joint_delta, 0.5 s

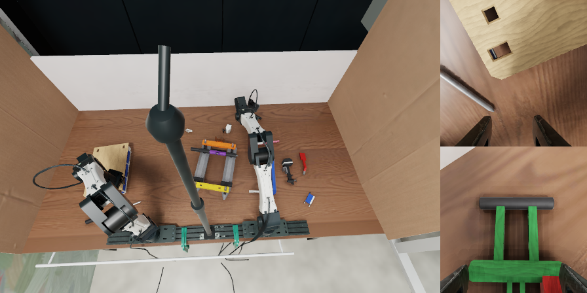R joints 7 147 123 -35 28 38, 611 -255 50, 51 -41 -75, -63 -78 -1, 69. L joints 42 85 59 -63 8 -28, 200 398 106, 10 -9 -99, 93 -34 13, 33. Camera -149 -35 1010, 51 -3 -86, -5 -100 0

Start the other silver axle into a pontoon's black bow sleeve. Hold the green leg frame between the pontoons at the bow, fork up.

R499498506500514502499 L664531522503441493501
